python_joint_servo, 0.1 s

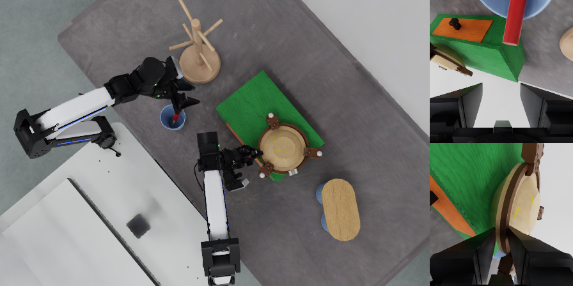R joints 55 108 79 -52 60 169, 339 -84 139, 74 -44 -51, 46 -23 86, 18. L joints -9 61 45 -22 25 -9, 307 179 180, 61 -54 -59, 35 84 -41, 51. Camera 176 -70 1286, 7 9 -99, 75 -66 0
right.servo_j([0.963, 1.891, 1.381, -0.908, 1.054, 2.948])
right.gripper.move(0.018)
left.servo_j([-0.154, 1.070, 0.781, -0.389, 0.440, -0.158])
left.gripper.move(0.051)

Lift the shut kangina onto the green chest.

right.servo_j([0.962, 1.889, 1.381, -0.908, 1.038, 2.945])
right.gripper.move(0.000)
left.gripper.move(0.049)
